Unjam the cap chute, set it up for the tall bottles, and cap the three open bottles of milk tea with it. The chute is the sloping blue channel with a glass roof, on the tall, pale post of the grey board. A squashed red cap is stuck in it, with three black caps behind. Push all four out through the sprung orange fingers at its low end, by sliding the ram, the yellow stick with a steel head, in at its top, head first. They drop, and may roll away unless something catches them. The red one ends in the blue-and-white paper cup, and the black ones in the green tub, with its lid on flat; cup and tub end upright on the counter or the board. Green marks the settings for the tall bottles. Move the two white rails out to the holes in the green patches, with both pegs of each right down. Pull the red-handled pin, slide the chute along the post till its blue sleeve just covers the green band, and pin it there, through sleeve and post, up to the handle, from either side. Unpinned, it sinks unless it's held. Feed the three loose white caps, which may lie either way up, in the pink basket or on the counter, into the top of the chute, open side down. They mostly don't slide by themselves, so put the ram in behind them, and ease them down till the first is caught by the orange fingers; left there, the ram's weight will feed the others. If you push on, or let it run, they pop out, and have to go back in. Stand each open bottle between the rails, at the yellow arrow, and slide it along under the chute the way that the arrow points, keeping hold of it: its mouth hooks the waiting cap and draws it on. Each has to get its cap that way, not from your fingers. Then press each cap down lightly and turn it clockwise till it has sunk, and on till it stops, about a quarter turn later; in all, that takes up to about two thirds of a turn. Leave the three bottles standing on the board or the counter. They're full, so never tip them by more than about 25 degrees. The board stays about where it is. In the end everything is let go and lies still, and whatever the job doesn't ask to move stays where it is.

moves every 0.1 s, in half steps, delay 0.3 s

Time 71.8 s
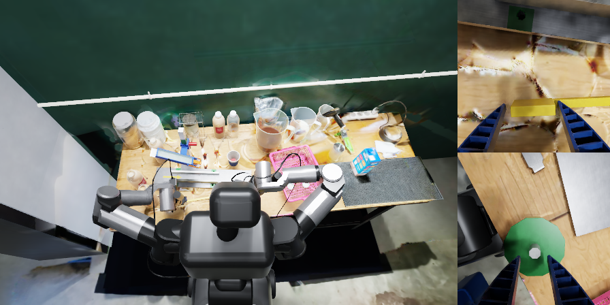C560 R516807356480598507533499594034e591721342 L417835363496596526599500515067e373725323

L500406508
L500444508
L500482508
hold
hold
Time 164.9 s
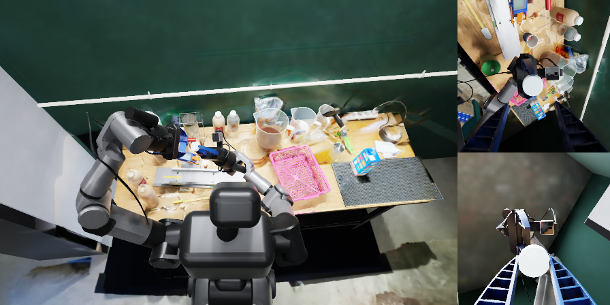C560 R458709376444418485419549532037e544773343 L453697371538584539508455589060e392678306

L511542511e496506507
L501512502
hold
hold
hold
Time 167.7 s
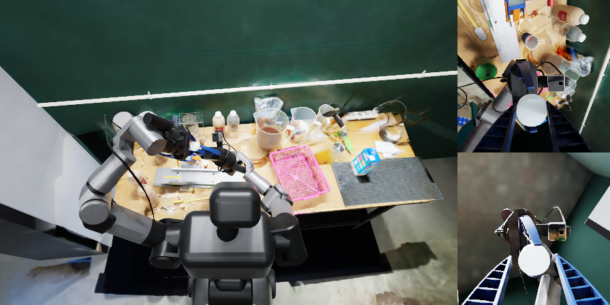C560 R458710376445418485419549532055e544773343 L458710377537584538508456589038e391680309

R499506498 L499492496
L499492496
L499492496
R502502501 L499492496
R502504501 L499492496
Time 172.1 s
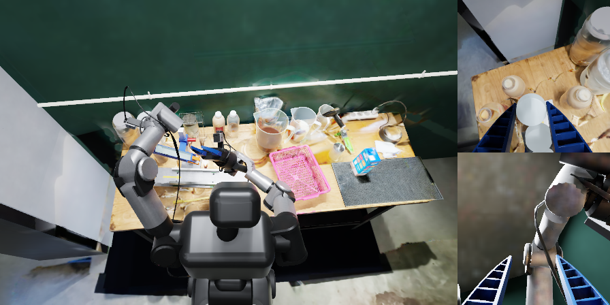C560 R459711376445418485419549532055e547771345 L386745403436576508518505598038e416681336

L529518499e499512511
L527518499e495512512
L524518498
L520514497
L516510498
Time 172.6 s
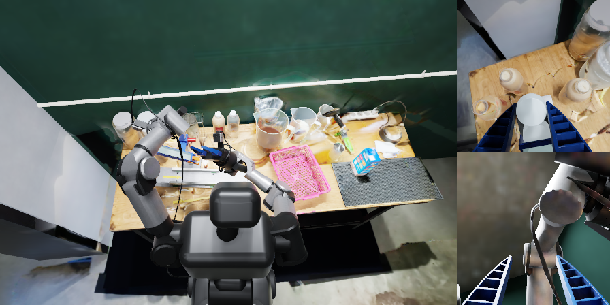C560 R459711376445418485419549532055e547771345 L392749403436576508518505598038e418682338

L508508500498500501518
L504504499498500501518
L501504498499500498512
hold
hold
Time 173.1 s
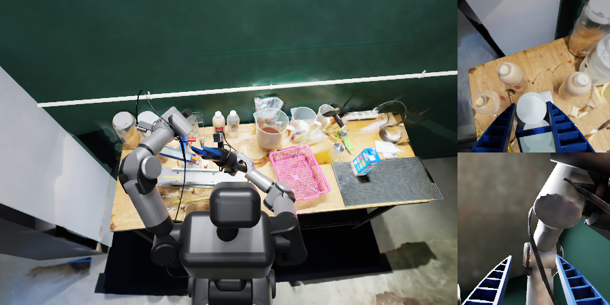C560 R459711376445418485419549532055e547771345 L395751403436576508518505598048e418683339

hold
hold
L519468493500500500519
L534436487500500500519
L526450495500502500510
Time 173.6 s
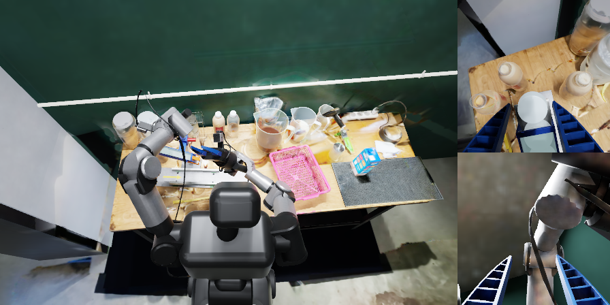C560 R459711376445418485419549532055e547771345 L395752403436576507518506598054e418683339

L508484500
hold
hold
hold
R501498504499502498500e505498503
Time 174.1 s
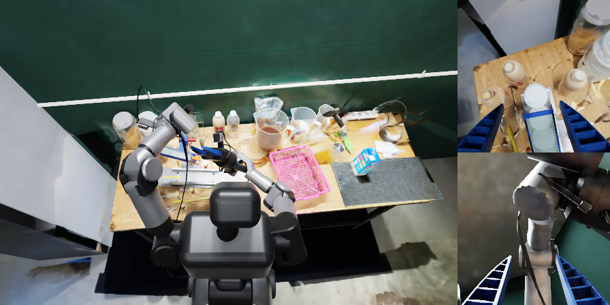C560 R459711376445418485419549532055e548770346 L400743401436577507518506598072e421681337

R501494512501508496500e520490507
R502488522506518490500e540478512
R502488531508526481500e560466515
R503490536508532475500e578456514
R503500536508536469500e587444510
R501516535509538463500e592434505
R502534532509538456500e594426496
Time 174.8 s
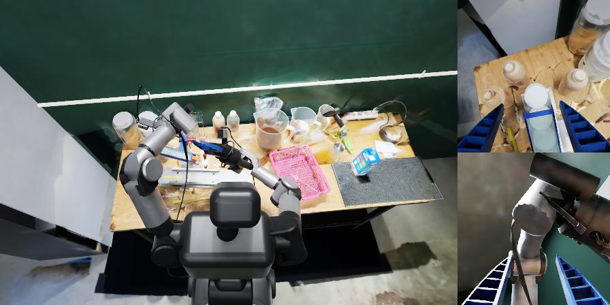C560 R460709383435424492430555546055e557765348 L400744401436577507518506598072e421681337

R510552530508536450500e590422487
R519568526507534448500e585422477
R525578518507530448500e575424472
R532582510503524450500e564432469
R535574505501520456500e550444468
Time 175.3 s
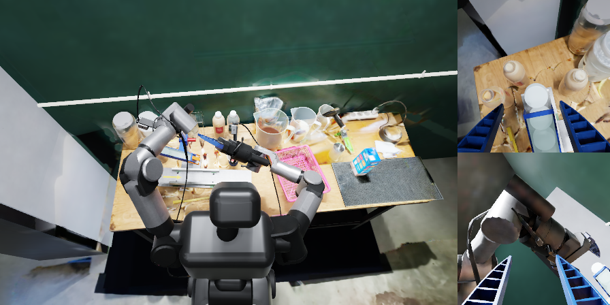C560 R462717394413454516476569568055e580748347 L400744401436577507518506598072e421681337

R531556500502514468500e537458474
R519534495501506481500e521474484
R508514498500502492500e507490494
hold
hold
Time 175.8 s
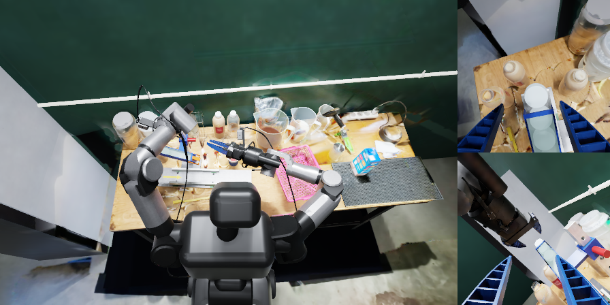C560 R469735397406487533515569571055e593734340 L400744401436577507518506598072e421681337

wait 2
R499502502e498502501
R501508510503504495500e499500502
R502518524503508489500e497494503
R505524534504512482500e495490505
R510532545506514476500e495488505
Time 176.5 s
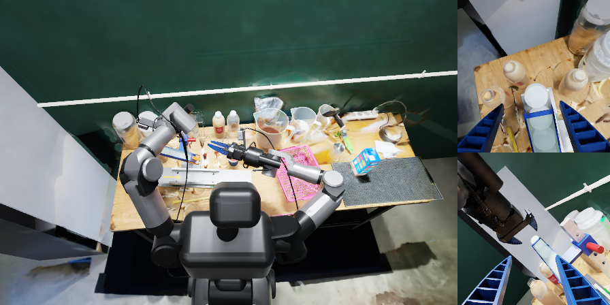C560 R470736397406490534518568571055e594732340 L400744401436577507518506598072e421681337

R513538550507514471500e494484508
R521544556508518467500e492480508
R527550555508518461500e492478508
R534552551507514457500e492474508
R544554548506512453500e490472509
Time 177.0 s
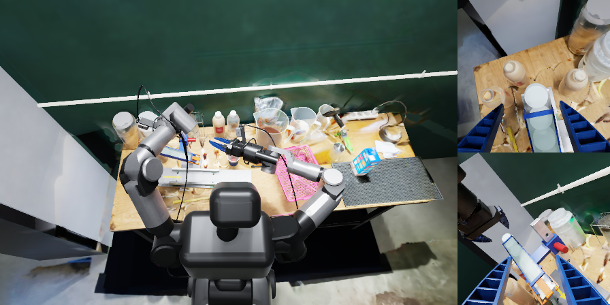C560 R473745408411507545540559570055e593729341 L400744401436577507518506598072e421681337

R554556541503512450500e491472506
R562552531502508446500e489470507
R565548520500504446500e489470505
R571544510498500447500e489468505
R576540497494496446500e488468503
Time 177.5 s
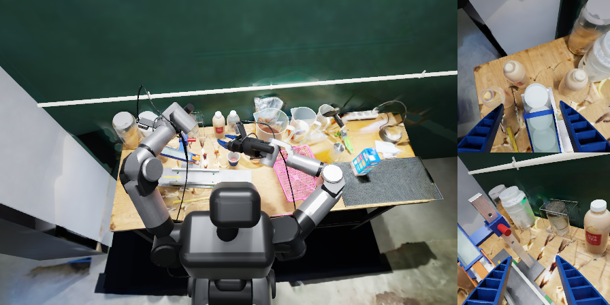C560 R484761420428541556568530566055e590723343 L400744401436577507518506598072e421681337

R579532485490494447500e488468503
R580524473489490449500e490468501
R577516463487486452500e490470501
R575508455484484455500e490470501
R570500451483482459500e489472499
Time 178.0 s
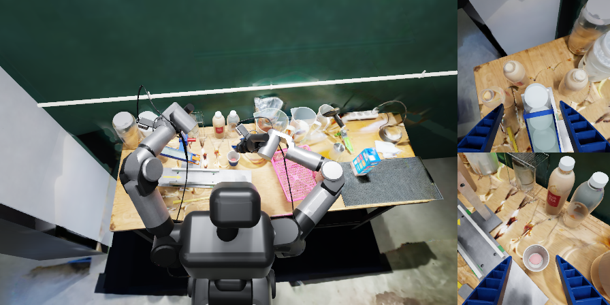C560 R504773419456574550573497569055e588715344 L400744401436577507518506598072e421681337

R567492447482482463500e491474498
R560488447481482466500e491476498
R553484451482482472500e491478498
R544482453484482477500e493480498
R538482457485484481500e493484498
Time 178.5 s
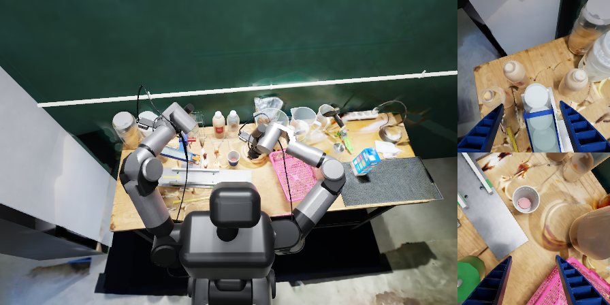C560 R524774405482593531556483581055e586708344 L400744401436577507518506598072e421681337

R532484465486488485500e494486500
R522488475491492490500e496490499
R511492489496496493500e496494501
R505498495e498498501
hold
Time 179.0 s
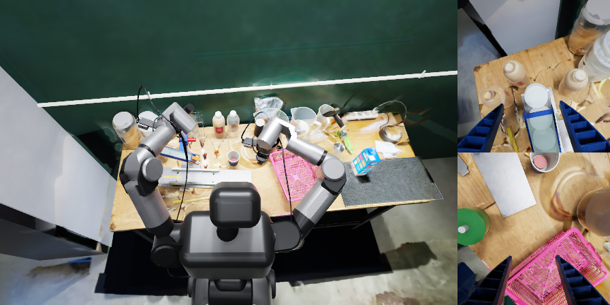C560 R534770394497599516541487590055e584704343 L400744401436577507518506598072e421681337

hold
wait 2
L499500496502500501500e499496496
L496496485503500503500e494488485
L494490470506502507500e490478470
L493488458509504510500e484470457
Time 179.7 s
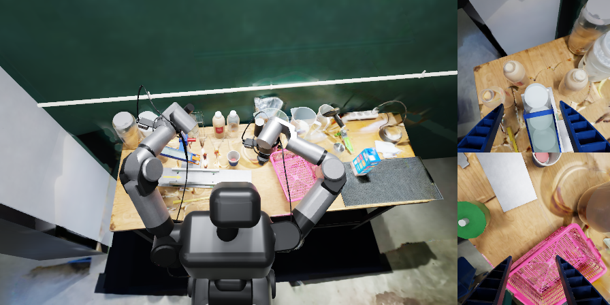C560 R535770393499599515540487591055e584703343 L400744401436576507518506598072e420680336

L494490446507504511500e482468449
L492494440506506509500e479470445
L492500440508506508500e477474444
L493504444508506506500e478478448
L496506455505506503500e483484459
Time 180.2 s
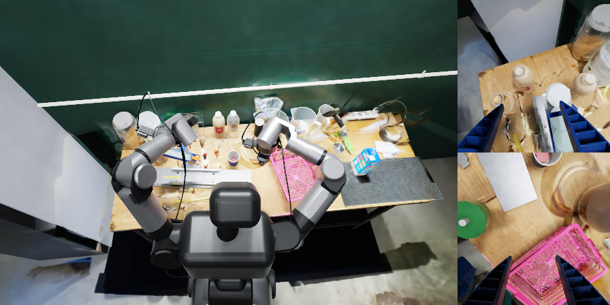C560 R535770393499599515539487591055e584703343 L398743390431571512520503598072e418675328

L497502474e488492472
L499498490e495496489
hold
hold
hold
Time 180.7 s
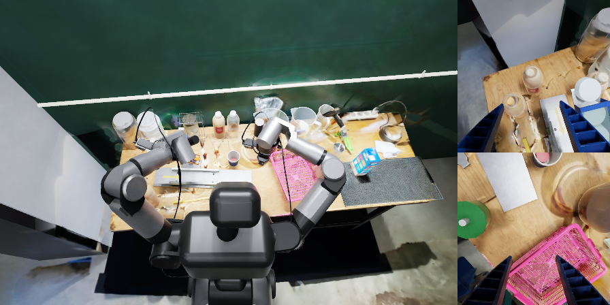C560 R535770393499599515539487591055e584703343 L397744379429568517523500597072e413671319

hold
L496508501501504502500e494502502
L487534499499510504500e482512509
L480566495496516507500e466524519
L483592490491524506500e455534526
L495606483492532500500e447540526
L510606477493534496500e445544519
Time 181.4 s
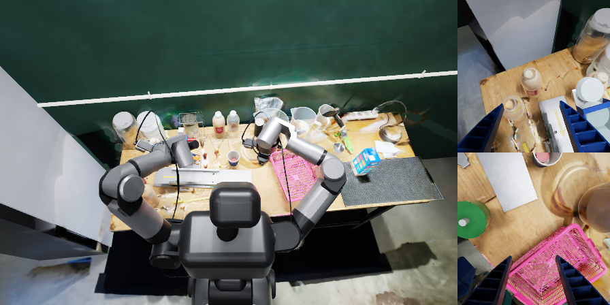C560 R535770393499599515539487591055e584703343 L395748379428566521528500596072e410672319

L521596472494532491500e450542515
L527578470495526489500e461534508
L521548478497516490500e476522504
L510520491499506496500e490510503
L501506498
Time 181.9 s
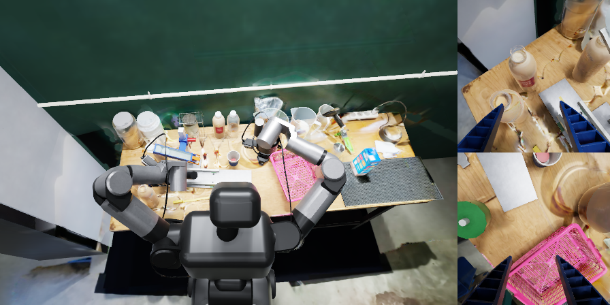C560 R535770393499599515539487591055e584703343 L396772375437568537553503585072e399681324

hold
hold
hold
L501506502498502501500e499502502
L504520509498508499500e496510507
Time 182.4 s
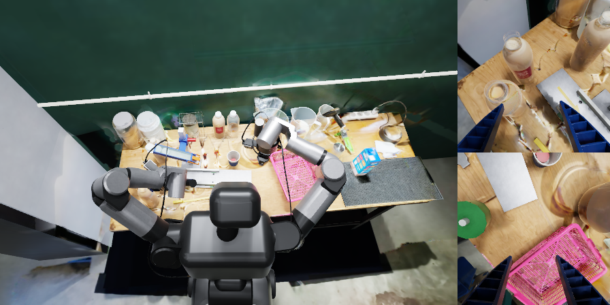C560 R535770393499599515539487591055e584703343 L398777373441570540557502582072e396684325

L508540516495518495500e489518513
L513560517490524494500e484528519
L516576512486528495500e481538524
L521588509484534494500e479544524
L525596502483538492500e477548521
L528602488483540490500e474550517
